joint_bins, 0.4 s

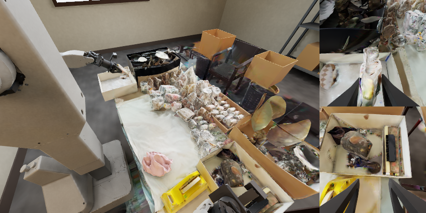R joints -30 -90 59 100 -91 -20 -7, 554 -555 192, 66 4 -75, 7 -100 0, 49. L joints -50 39 29 -130 50 36 -6, 371 442 194, 77 -3 -63, -3 -100 1, 32. Camera 298 -517 721, 28 64 -72, 92 -40 0

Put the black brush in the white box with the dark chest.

128 128 128 128 128 128 128 139 131 127 145 151 120 127 160 62
